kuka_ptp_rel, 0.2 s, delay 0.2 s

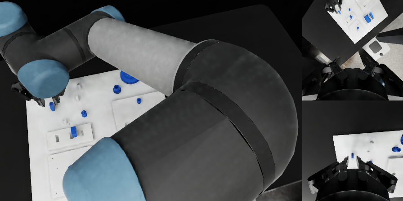R joints -159 -49 78 -119 -90 28, 621 137 60, -1 0 -100, -12 -99 0, 28. L joints -205 -117 116 -88 -89 18, 326 249 324, 1 1 -100, -69 -73 -2, 85. Camera 149 6 757, 48 -16 -86, -30 -95 1

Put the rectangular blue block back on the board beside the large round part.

R: PTP_REL {A1 -0.01, A2 -0.24, A3 0.34, A4 -0.07, A5 0.00, A6 -0.02}
R: GRIP(28.0)
L: GRIP(85.0)
